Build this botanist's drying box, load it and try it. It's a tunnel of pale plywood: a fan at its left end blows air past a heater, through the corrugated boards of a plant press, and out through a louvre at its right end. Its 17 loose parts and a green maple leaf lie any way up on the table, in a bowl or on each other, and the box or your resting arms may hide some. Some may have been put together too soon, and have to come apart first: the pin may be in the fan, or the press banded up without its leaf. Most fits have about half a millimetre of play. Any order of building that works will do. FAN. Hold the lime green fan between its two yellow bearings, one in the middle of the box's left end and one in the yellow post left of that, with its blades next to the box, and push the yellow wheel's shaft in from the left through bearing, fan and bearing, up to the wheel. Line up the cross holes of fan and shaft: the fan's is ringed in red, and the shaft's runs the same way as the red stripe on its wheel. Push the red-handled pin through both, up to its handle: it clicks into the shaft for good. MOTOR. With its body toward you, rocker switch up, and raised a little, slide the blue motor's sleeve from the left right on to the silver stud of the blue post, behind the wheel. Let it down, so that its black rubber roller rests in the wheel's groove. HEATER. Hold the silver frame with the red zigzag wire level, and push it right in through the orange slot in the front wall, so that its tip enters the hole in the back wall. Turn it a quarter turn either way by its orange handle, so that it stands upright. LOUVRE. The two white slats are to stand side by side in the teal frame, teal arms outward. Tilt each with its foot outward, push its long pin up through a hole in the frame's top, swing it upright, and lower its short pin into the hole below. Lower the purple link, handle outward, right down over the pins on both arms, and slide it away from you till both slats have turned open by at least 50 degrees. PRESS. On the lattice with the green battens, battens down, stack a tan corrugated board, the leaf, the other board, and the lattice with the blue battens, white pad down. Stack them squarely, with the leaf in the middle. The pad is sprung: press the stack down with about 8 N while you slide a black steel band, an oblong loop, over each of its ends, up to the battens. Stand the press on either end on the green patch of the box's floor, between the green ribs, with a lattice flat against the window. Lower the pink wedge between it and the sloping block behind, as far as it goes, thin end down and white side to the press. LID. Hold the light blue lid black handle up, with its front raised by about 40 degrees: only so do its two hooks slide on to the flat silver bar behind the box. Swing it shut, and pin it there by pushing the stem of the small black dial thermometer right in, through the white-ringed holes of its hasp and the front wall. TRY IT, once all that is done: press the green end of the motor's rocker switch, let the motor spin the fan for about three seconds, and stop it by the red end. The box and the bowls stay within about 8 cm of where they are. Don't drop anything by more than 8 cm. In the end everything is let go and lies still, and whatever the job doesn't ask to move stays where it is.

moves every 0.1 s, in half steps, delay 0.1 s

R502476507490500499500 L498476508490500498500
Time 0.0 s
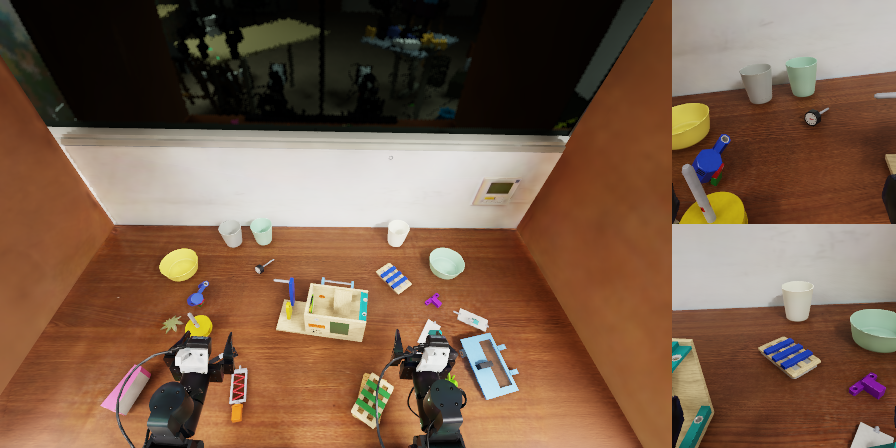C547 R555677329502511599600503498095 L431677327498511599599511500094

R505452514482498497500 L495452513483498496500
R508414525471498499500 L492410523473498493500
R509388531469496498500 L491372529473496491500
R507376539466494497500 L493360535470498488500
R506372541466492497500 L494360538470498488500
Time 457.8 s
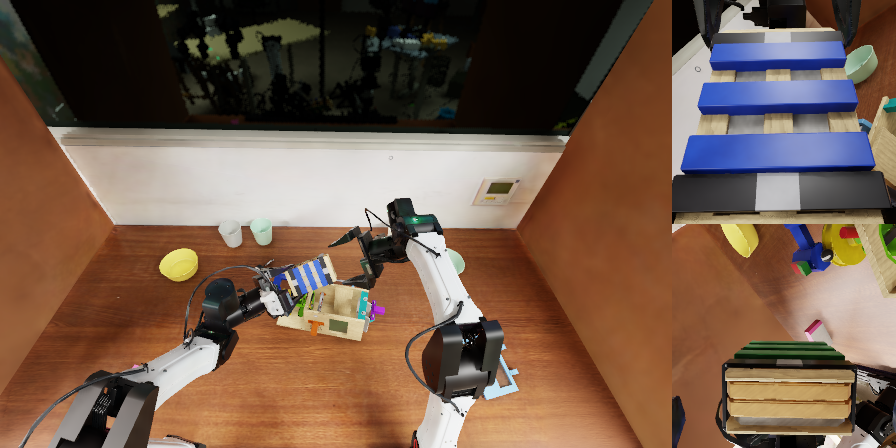C547 R505650359415552505539570440093 L483660355582505557538569439072

R486518505498500500500
R488516505
R493512502
R498508501
R501508502
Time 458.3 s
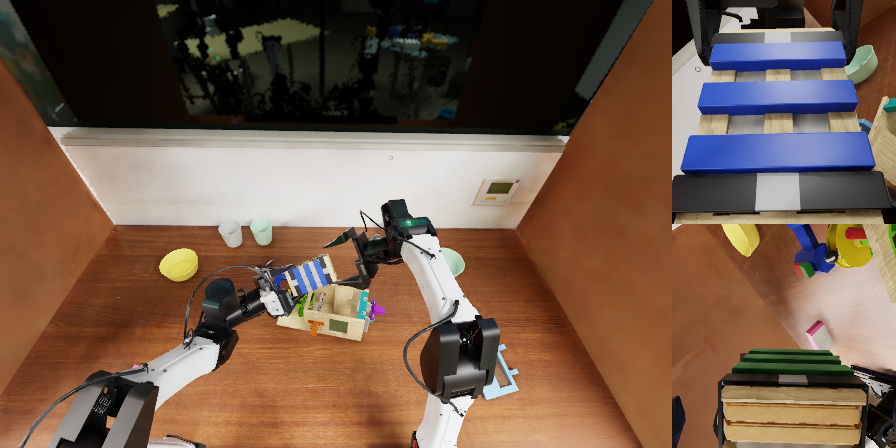C547 R502652360414551505539570440093 L483660355582505557538569439072

R501506502
R501506502
R501506502
R501506502
R501506502
R501506502
R501506502
R501506502
R500504502
R500504502
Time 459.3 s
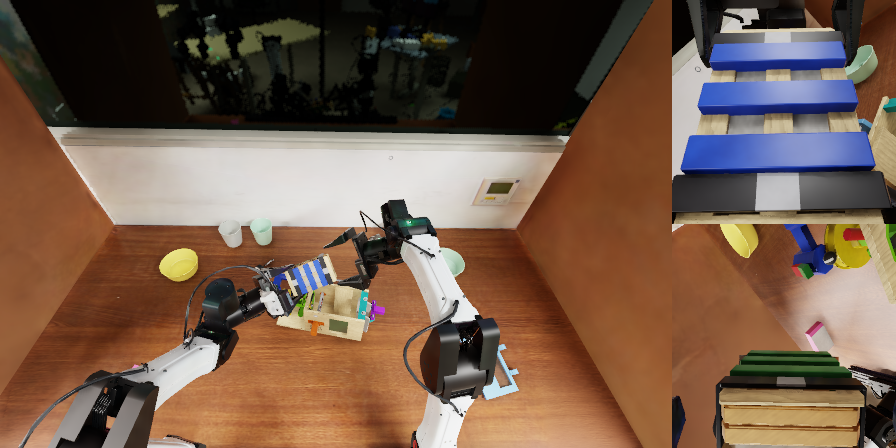C547 R502652360415552505539570440094 L483660355582505557538569439072

R500504502
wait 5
R500502502498500500474
R500502500498500500474
R500502502500500500488
hold
hold
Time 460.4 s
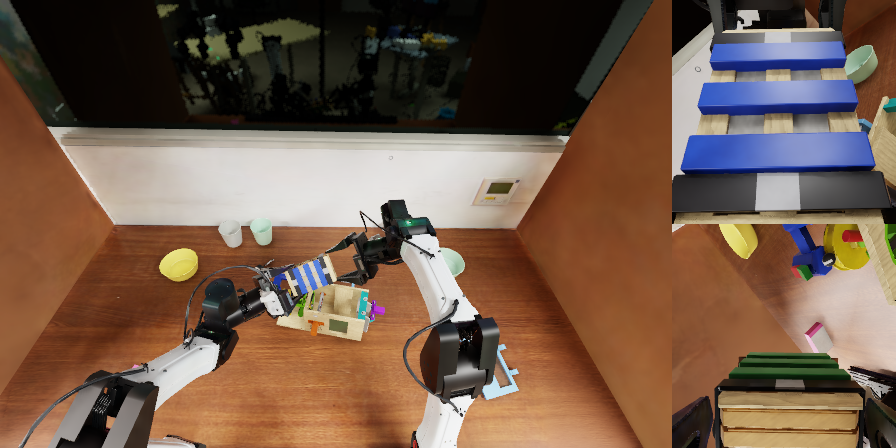C547 R502653360415552505539569440068 L483660355582505557538569439072

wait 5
R497502497
R493504496
R491506494
R489504493
R495500495
R496498491
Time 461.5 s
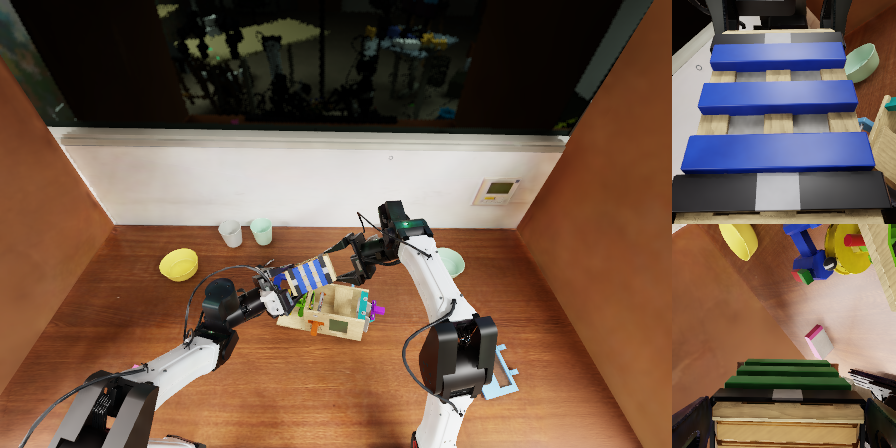C547 R501654361415552505539570440068 L483660355582505557539569439072

R496496491
R496496491
R496496491
R496496491
R496496491
R496494491
R496494491
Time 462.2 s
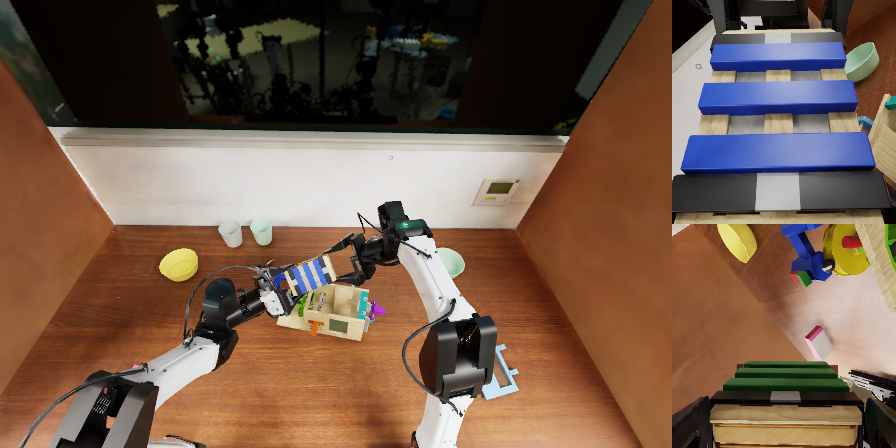C547 R501654361415553505539569439068 L483660355582505558539569439072

R498494493
R498494493
R497494495
R497494495500498502486
R497494495500498502486
